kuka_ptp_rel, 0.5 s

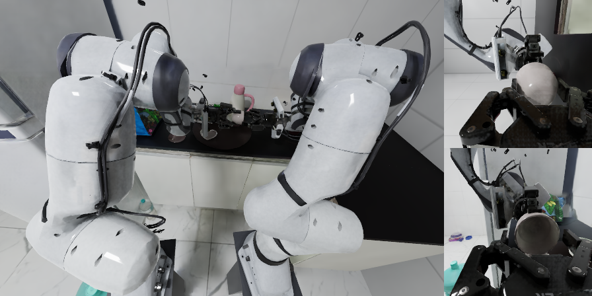R joints -20 23 -10 -121 75 75 32, 519 -202 175, 17 99 0, 99 -17 -1, 88. L joints -27 29 14 -113 -98 87 48, 520 -189 176, -17 -99 0, 0 0 -100, 65. Camera -114 8 611, 69 -14 -71, -13 -99 7

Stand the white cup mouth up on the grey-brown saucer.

R: PTP_REL {A1 0.31, A2 -0.18, A3 0.35, A4 -0.36, A5 0.59, A6 0.43, A7 0.07}
R: GRIP(44.6)
L: GRIP(24.7)
